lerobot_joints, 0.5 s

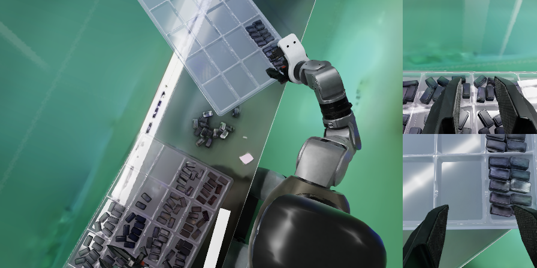R joints 17 -27 -63 -24 25 82 21, 108 -420 76, 50 -35 -79, -59 -81 -2, 60. L joints -5 14 15 -28 -12 42 -18, 331 188 120, 94 -17 -30, -16 -99 4, 29. Camera 169 2 881, 8 -20 -98, -93 -36 0
{"right_j1.pos": 16.6, "right_j2.pos": -27.0, "right_j3.pos": -63.3, "right_j4.pos": -24.3, "right_j5.pos": 25.4, "right_j6.pos": 82.3, "right_j7.pos": 21.2, "right_grip.pos": 72, "left_j1.pos": -4.5, "left_j2.pos": 14.5, "left_j3.pos": 15.4, "left_j4.pos": -28.4, "left_j5.pos": -11.8, "left_j6.pos": 42.4, "left_j7.pos": -18.2, "left_grip.pos": 36}

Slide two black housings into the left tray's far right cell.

{"right_j1.pos": 17.9, "right_j2.pos": -30.1, "right_j3.pos": -64.8, "right_j4.pos": -18.5, "right_j5.pos": 29.4, "right_j6.pos": 82.5, "right_j7.pos": 17.6, "right_grip.pos": 73, "left_j1.pos": -4.5, "left_j2.pos": 14.5, "left_j3.pos": 15.4, "left_j4.pos": -28.4, "left_j5.pos": -11.8, "left_j6.pos": 42.4, "left_j7.pos": -18.2, "left_grip.pos": 34}
